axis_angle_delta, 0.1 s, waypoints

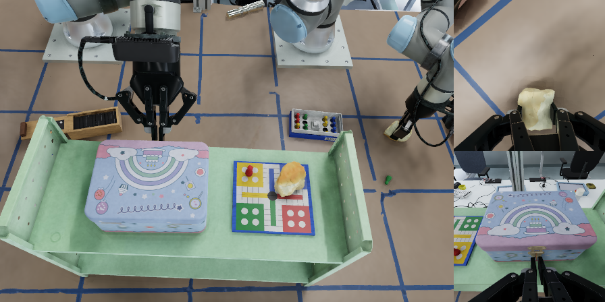R 596 -53 317, 70 -1 -71, -2 -100 0, 8. L 373 572 17, 0 0 -100, 81 -58 0, 42. Camera 889 38 807, -49 5 -87, 1 100 5

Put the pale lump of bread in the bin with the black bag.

right position: -3.6 -2.1 0.1; rotation: 0.45 -0.89 0.02 0.2; gripper: 2.9
left position: 0.4 1.1 4.8; rotation: 0.20 -0.15 0.97 0.2; gripper: 0.1
